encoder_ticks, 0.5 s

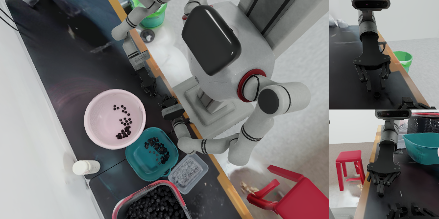R joints 16 97 -116 -40 -62 -77 50, 219 -124 30, -1 87 -50, 100 1 0, 23. L joints -21 -115 129 52 71 58 -65, 170 -68 27, -17 -86 -47, -98 19 0, 0. Camera 346 219 1046, -13 -22 -97, -86 50 0
2226,3152,725,1590,1338,1173,2620,23,1806,736,3517,2642,2858,2709,1314,0

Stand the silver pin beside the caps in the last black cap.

2216,3128,728,1567,1343,1162,2632,22,1805,747,3538,2655,2835,2696,1317,6
